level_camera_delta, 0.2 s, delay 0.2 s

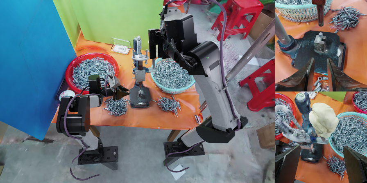R 87 432 467, -21 43 88, 97 2 22, 72. L -70 773 471, 95 14 28, 28 1 -96, 21. Camera 894, -1 85 52, 100 1 0

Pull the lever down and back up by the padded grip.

R499507501498500498499 L500500500500500500501
